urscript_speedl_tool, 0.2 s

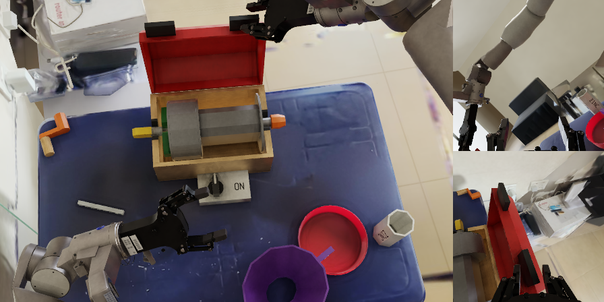R 42 728 520, -71 63 30, 24 -19 95, 31. L -24 755 190, 94 -26 22, 34 68 -65, 69. Camera 988, 0 93 36, 100 0 0

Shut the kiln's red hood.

speedl(in_tool([-0.003, -0.004, 0.002, 0.00, 0.00, 0.00]), a=5) # right
rq_move(144) # right
speedl(in_tool([0.000, 0.000, 0.000, 0.00, 0.00, 0.00]), a=5) # left
rq_move(0) # left
